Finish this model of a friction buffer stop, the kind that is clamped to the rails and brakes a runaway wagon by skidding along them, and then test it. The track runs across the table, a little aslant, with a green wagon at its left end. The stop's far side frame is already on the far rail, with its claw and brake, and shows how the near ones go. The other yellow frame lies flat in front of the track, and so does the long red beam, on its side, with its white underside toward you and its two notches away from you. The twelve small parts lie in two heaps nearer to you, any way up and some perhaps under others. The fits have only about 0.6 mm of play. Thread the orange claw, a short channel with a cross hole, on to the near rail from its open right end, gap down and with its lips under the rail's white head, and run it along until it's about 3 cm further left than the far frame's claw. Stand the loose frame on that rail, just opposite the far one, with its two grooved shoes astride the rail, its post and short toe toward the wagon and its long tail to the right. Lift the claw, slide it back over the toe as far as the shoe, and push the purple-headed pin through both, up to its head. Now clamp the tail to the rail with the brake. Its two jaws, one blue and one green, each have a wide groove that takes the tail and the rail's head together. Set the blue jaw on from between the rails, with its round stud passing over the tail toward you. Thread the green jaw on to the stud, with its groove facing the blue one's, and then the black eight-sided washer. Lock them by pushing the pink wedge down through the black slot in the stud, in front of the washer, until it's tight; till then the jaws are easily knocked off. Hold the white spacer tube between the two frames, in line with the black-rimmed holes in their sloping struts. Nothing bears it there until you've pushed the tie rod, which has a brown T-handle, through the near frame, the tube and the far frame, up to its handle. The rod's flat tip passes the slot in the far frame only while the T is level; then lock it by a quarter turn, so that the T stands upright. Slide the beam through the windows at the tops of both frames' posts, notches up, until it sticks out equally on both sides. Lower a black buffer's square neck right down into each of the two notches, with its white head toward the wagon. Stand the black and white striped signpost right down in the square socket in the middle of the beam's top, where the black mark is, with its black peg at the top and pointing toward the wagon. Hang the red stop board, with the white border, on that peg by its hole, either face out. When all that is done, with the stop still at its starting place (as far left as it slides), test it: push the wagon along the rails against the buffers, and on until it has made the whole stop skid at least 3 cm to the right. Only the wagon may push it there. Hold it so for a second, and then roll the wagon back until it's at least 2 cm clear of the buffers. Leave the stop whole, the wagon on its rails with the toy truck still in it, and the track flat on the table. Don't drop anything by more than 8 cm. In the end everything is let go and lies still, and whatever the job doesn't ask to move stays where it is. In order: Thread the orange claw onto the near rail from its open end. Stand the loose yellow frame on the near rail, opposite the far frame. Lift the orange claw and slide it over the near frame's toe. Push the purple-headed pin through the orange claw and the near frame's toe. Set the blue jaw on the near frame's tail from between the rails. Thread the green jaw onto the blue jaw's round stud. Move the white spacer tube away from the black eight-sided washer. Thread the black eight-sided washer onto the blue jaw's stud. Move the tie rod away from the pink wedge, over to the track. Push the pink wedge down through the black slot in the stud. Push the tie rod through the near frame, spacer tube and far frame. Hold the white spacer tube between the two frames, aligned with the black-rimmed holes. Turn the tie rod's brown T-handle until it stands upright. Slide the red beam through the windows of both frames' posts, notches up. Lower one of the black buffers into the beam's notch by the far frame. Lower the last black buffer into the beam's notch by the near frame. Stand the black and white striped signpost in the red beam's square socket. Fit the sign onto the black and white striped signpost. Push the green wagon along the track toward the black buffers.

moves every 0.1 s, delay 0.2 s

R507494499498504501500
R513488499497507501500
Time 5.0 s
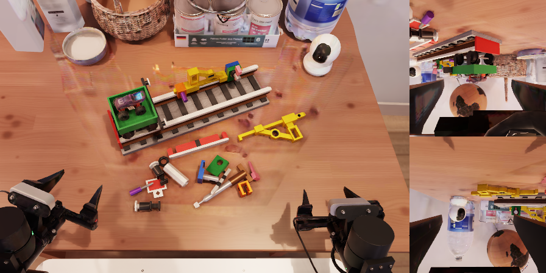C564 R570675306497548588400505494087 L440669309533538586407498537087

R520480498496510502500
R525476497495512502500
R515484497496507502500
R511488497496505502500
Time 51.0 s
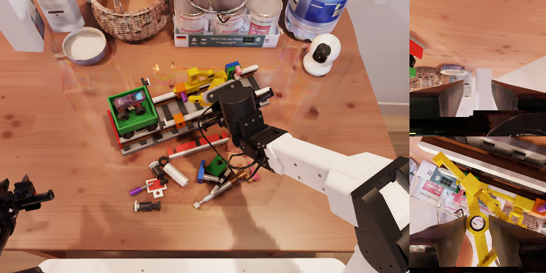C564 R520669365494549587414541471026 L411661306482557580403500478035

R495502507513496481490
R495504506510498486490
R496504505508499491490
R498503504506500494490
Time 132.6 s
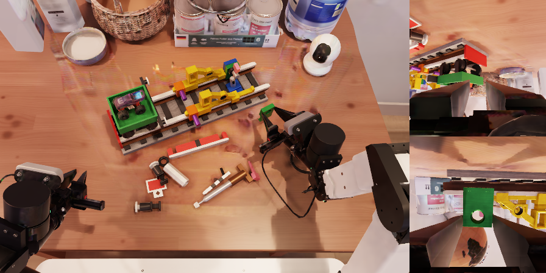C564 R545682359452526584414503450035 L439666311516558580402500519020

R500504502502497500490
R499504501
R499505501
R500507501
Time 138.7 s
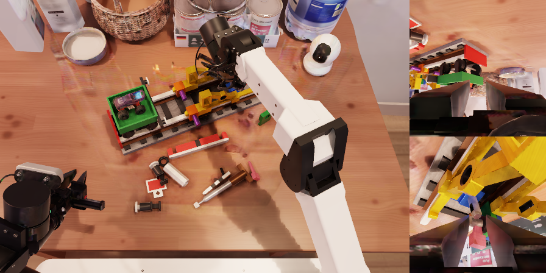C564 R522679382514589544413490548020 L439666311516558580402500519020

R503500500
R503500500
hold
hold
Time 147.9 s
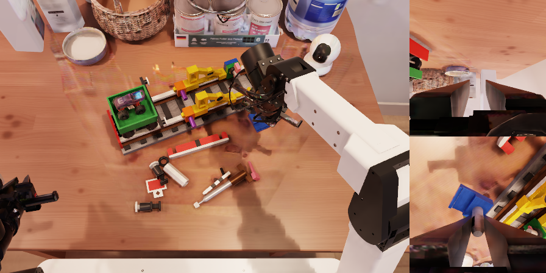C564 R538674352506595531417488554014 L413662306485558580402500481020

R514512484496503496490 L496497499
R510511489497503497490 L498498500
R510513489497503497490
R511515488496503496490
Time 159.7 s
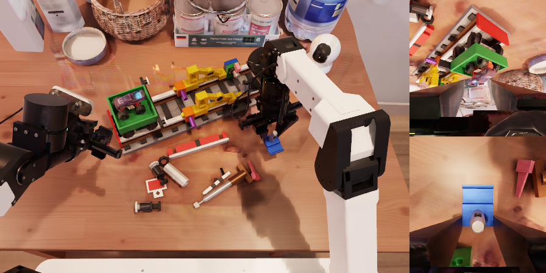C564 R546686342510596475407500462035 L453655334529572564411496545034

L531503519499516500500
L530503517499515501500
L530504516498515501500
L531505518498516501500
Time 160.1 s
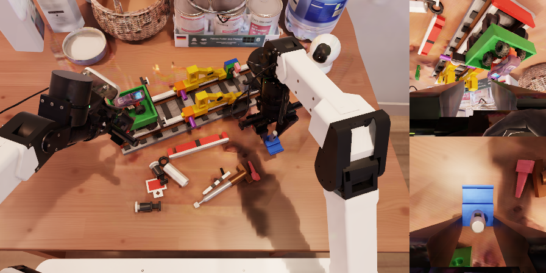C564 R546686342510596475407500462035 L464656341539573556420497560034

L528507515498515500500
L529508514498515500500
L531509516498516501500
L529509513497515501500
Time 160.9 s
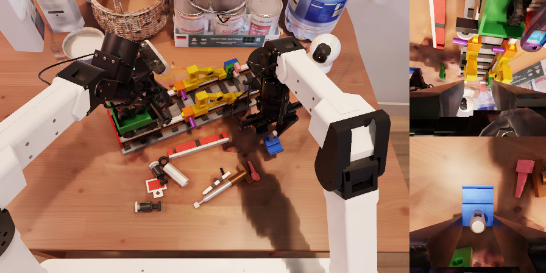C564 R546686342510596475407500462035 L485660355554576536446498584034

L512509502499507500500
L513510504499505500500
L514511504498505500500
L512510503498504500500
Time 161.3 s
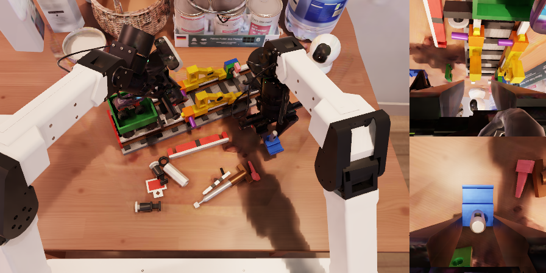C564 R546686342510596475407500462035 L492663358557576530455499589034

L509509502498504500500
L507507500498503500500
L506508499
L507509499
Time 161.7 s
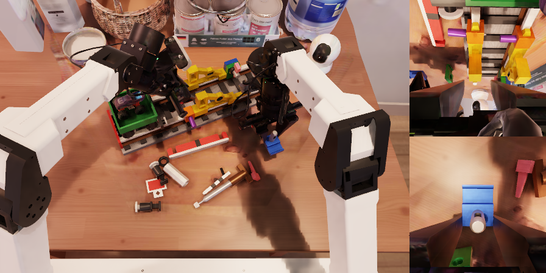C564 R546686342510596475407500462035 L495665361558576528458499591034

L507510500
L507509501
L504506501
L503505500
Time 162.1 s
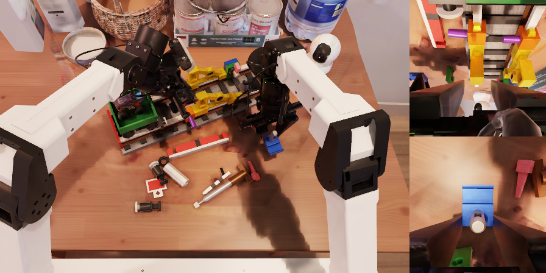C564 R546686342510596475407500462035 L497667361558577527459500591034

L502504500
L502504499
L501504499
L501504499
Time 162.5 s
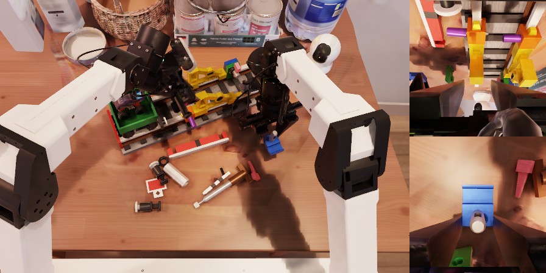C564 R546686342510596475407500462035 L498668361558577527459500591034

L501504499
L501502499
hold
hold
hold
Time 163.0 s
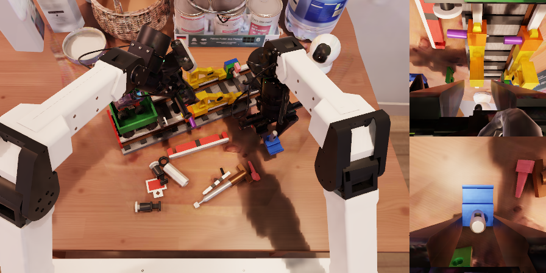C564 R546686342510596475407500462035 L498668361558577526459500591034

L503504501
L505507503
L504505502
L503504503
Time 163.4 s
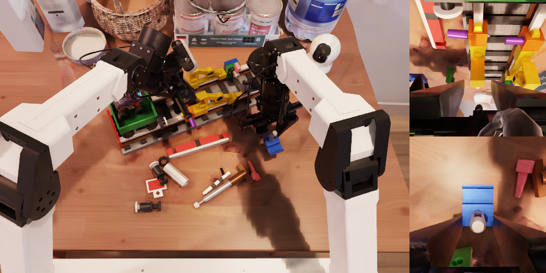C564 R546686342510596475407500462035 L498669361559577525459501591034

L503504503
L504505503
L504505503
L504506504
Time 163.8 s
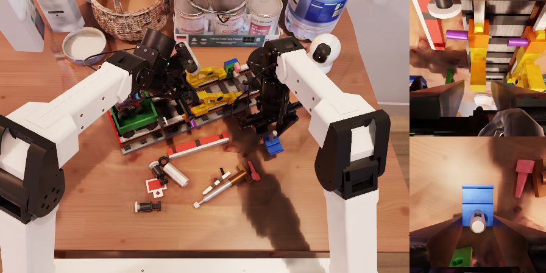C564 R546686342510596475407500462035 L500671362559577525460501591034

L503504504
L501502503501499500474
L500500503502499500474
L499500502501500500486
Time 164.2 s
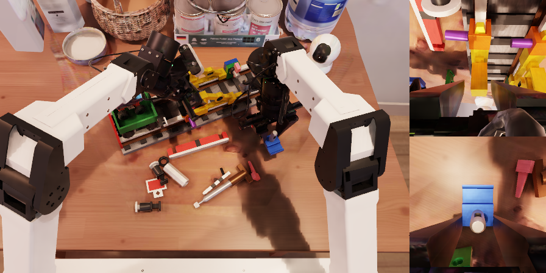C564 R546686342510596475407500462035 L502673362559577525460502592028

L499500501501500500488
L499501500501500500488
L499501501501500500488
hold
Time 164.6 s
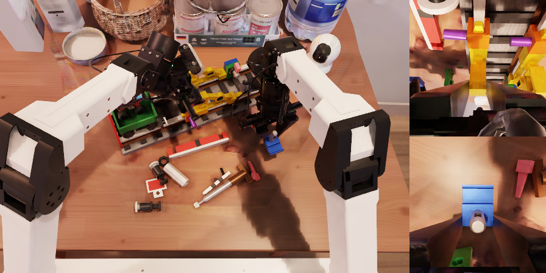C564 R546686342510596475407500462035 L502673362560576525460501591020

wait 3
L502500500
L504500501
L504500502
L505500502
L505500502
L505500502
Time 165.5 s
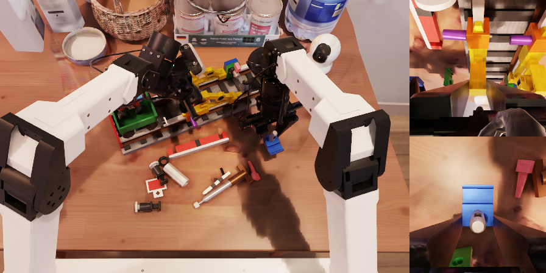C564 R546686342510596475407500462035 L503673363560576526460500592020

L504500501
L502500501
hold
hold
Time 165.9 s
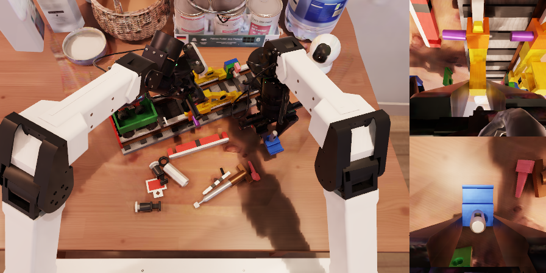C564 R546686342510596475407500462035 L504673364560576526460500592020

hold
R499490503 L501500500499499500515
R498480505 L501500500499499500515
R497477506502500501490 L500500500499500500511
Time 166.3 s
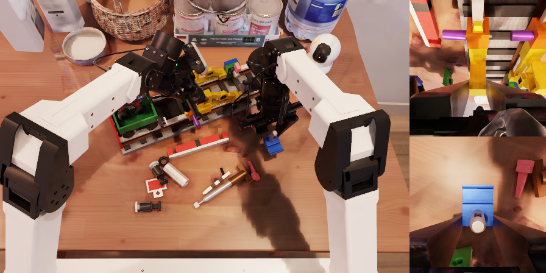C564 R546685343510597476407500462035 L504673364560576526460500592021

R497480504502500501490
R496478509508501504490 L494494497
R495475512514501507490 L488488495501500500500
R494475517519502509490 L485483494
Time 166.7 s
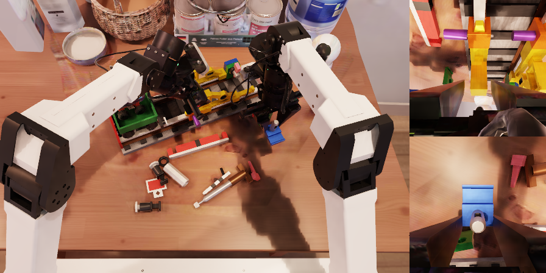C564 R545677345508598480407500462035 L504673363559576526459501591033

R493477520520502509490 L486481494
R492481521520501509490 L486481491
R491482522520501509490 L485480490
R492484522520501509490 L478481486500495499500
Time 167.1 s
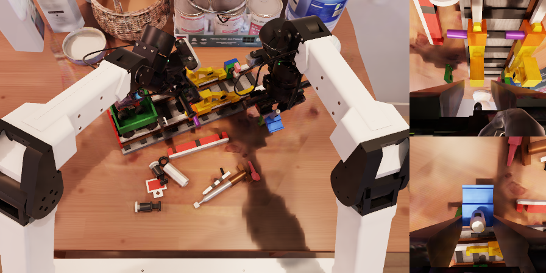C564 R543667350498600501407499463035 L499668362559576527459500591033

R492485523520501509490 L472485481501488499500
R494489519515501507490 L477488487502488500500
R493490519514500507490 L476490489503487499500
R494490518516500507490 L471495485502485499500
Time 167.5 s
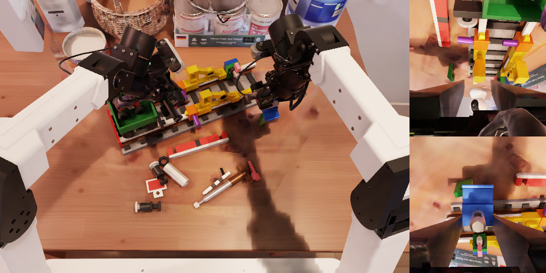C564 R541662355489597523407498464035 L491662356557576531452500588033

R494489518516500507490 L473494486502486499500
R493488520516500507490 L473493487503486499500
R493489521516500507490 L470496484503486499500
R493490519516500507490 L470496484503486499500
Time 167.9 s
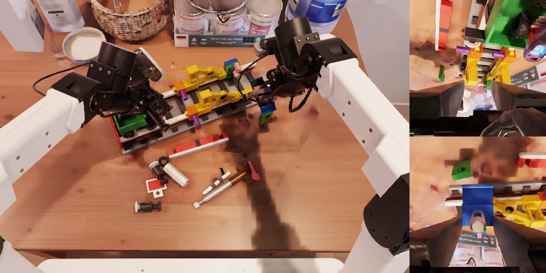C564 R539660358483591537407497464035 L481660350551575542438498578033

R493489520517500507490 L470497484503486499500
R493489520518500507490 L468498482503485499500
R493489520517500507490 L468497483503485499500
R493489521518500507490 L469497483503486499500
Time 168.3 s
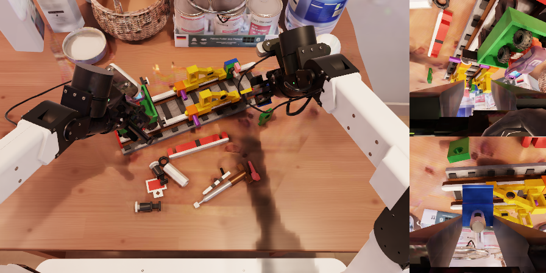C564 R537660362478583550407497463035 L469660342543574552425497566033

R493490521518500508490 L468498482503486499500
R494490520518500508490 L468499481503486499500
R494489520518500508490 L468499481503485499500
R493489520519499507490 L467499481503485498500
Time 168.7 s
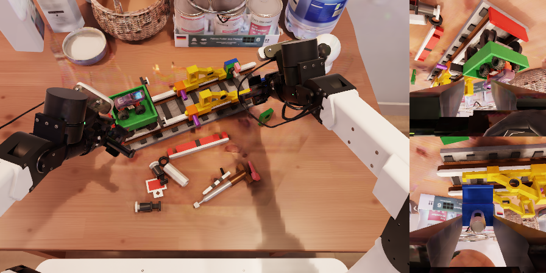C564 R536660366472572563407497462035 L457660335533572561415496552033

R493490519519499507490 L467500481503486499500
R494492519519499507490 L468501480503486499500
R494493519520500507490 L467501479503485499500
R494494518519500507490 L469500480503486499500
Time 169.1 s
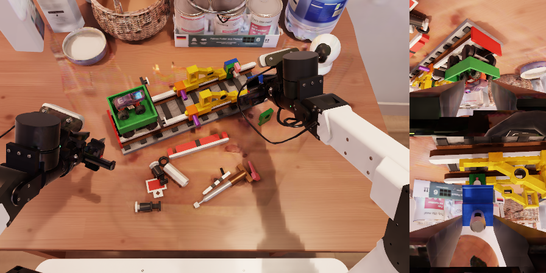C564 R534662370467559574408497461035 L445660327523569568407496536033

R494497518519499507490 L468501480503486499500
R494499518520499507490 L467502479503485499500
R495499516518499506490 L471501480503486499500
R496499514515499505490 L471501480503486499500
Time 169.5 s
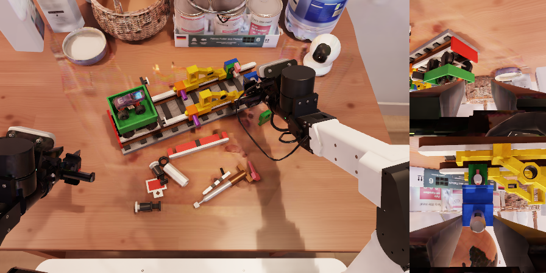C564 R532666375464543583408499460035 L433660320511566574402496518033

R497499512513499504490 L471501481504486499500
R498500510510500504490 L475502483503487499500
R498503508508500503490 L480501485503489499500
R498504507507500502490 L483501488503490499500
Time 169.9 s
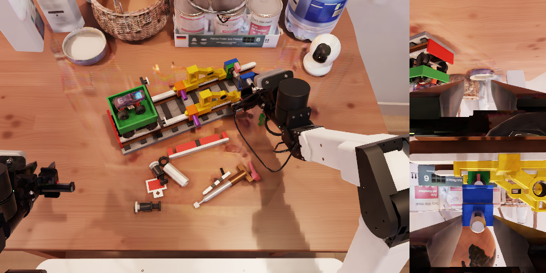C564 R531671378461532587409500459035 L422661313498563578400497499033

R499504506505500501490 L486500490503492499500
R499501506505500501490 L489500492503493500500
R499499506505500502490 L492500494502495500500
R499496506505500502490 L494500496501496500500
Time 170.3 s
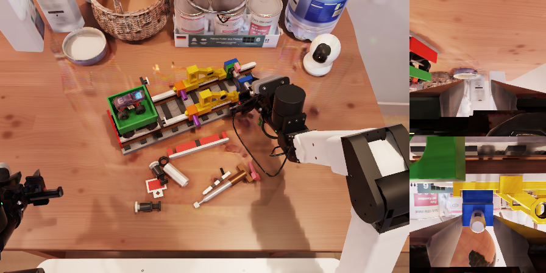C564 R531676379461530587409500459035 L416661309489560579401499487033

R499495505505500502490 L493499496502496500500
R500495505505500502490 L493499495502496500500
R500496505505500501490 L493499495502496500500
R500497505505500501490 L494500495502496500500
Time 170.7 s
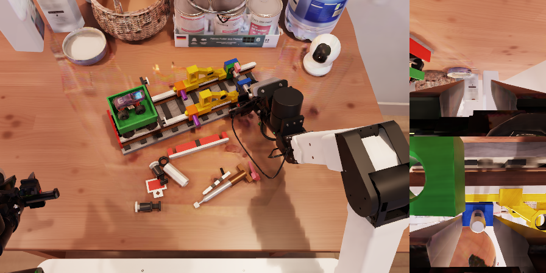C564 R530679379461530587409500459035 L413661307485559579402499482033

R500495505505500501490 L496500497502497500500
R500492504505500502490 L498499498
R500490504505500502490 L499498499
R500490504505500501490 L499499499
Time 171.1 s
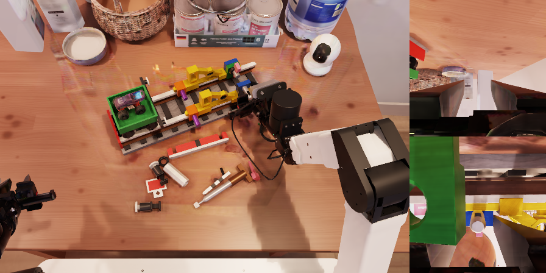C564 R530681380461530587409500459035 L412662306483559579402500479033

R500491504505500501490 L498498499
R500491504505500501490 L498498500
R500493503503500501490
R500496502
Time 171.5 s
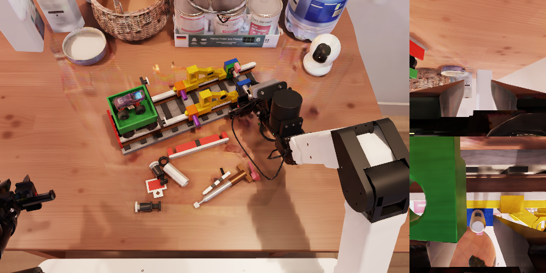C564 R530680380461528588409500459035 L411661306482558579403500478033

R500498501
hold
hold
hold
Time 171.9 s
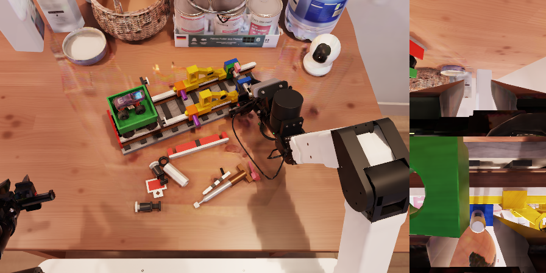C564 R531679381461526588409500459035 L411661306482558580403500478033

hold
R498501497
R497502495499500500490
R497502495
R501503495
R504503495
R505501494
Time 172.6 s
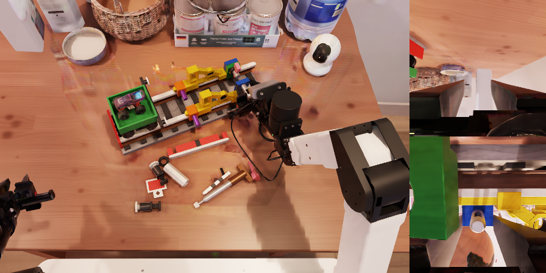C564 R530680380460527588409500459035 L411661306482558580403500478033

R505499494
R504499495
R503501497
R501502498
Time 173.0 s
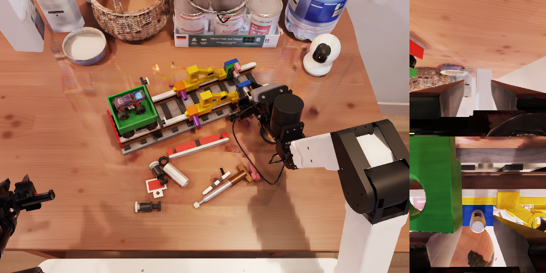C564 R531680378460526588409500459035 L411661306482558580403500478033

R501502498
R501501498
R501502498
R500502499
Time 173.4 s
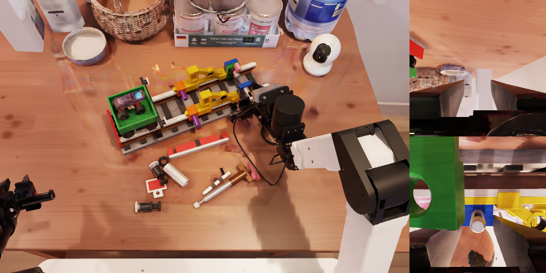C564 R531680378460526588409500459035 L411661306482558580403500478033

hold
hold
R500501500499500499514
R500501500499500499509
R500502500499500500505
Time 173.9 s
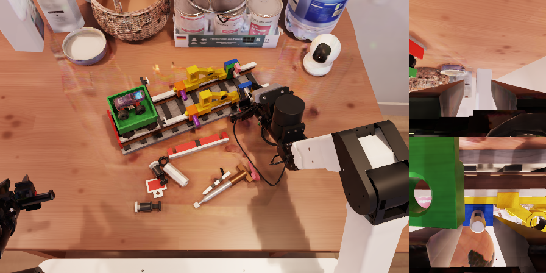C564 R531680377461526588409500459037 L411661306482558580403500478033

R500502500
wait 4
R502498495
R505496489501500500500
R507494485
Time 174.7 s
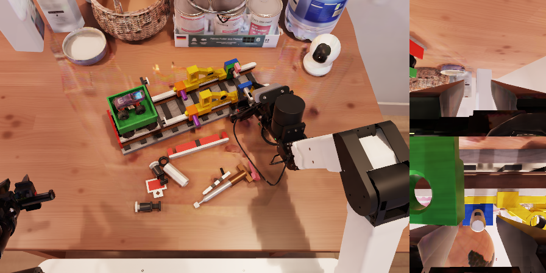C564 R531680377461527588409500459044 L411661306482558580403500478033

R508492486
R511488481501499500500
R514486476501497500500
R518494473501495500506
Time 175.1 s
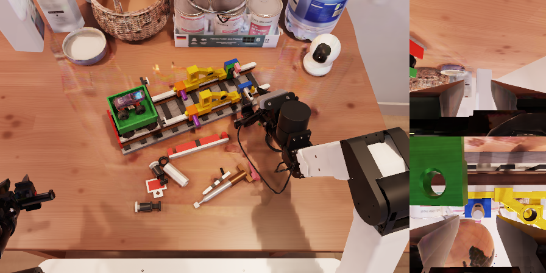C564 R534678372461527588409500460044 L411661306482558580403500478033

R521504471500494499506
R520505474500494499500
R518505478502493500500
R516508481503493500500
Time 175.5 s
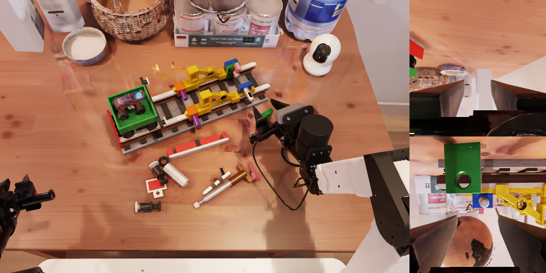C564 R542677361458528586410499456049 L411661306482558580403500478033

R513509484502493500500
R509506487502494500500
R505507493502495500500
R501509498502495500500
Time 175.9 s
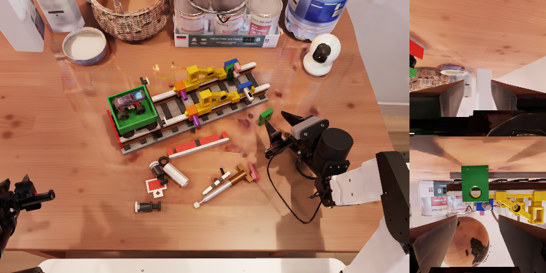C564 R548681355452527583413499450049 L411661306482558580403500478033

R500509500502495500500
R500505501502496500500
R500502500502497500500
R497501501502498500500
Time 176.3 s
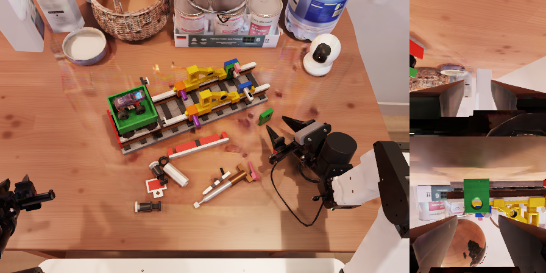C564 R549685354448526581416499446049 L411661306482558580403500478033

R495500503
R494500505
R495500504
R498500502
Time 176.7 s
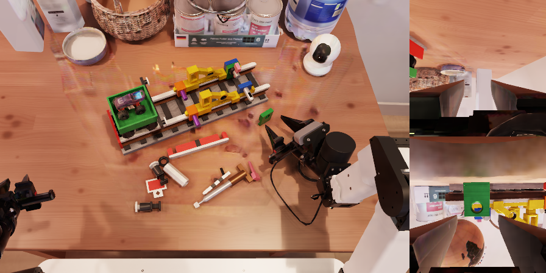C564 R549686355446525580417499445049 L411661306482558580403500478033

hold
hold
hold
hold
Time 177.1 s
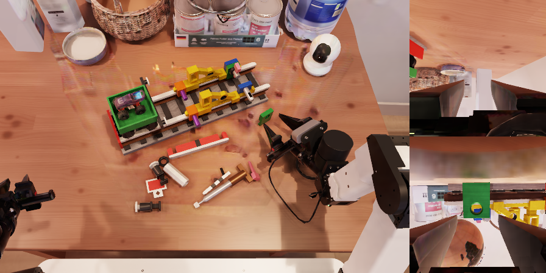C564 R548686356446525580417500445049 L411661306482558580403500478033

R497501505501498499500
R495502510501497499500
R493503509
R492504506
R493504506
R494504506
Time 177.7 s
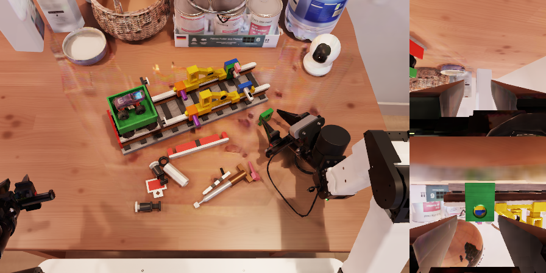C564 R546686360445524580418501443049 L411661306482558580403500478033

R497503503499500500473
R499502501499500500473
R500501500499500500485
R500501500500500500488
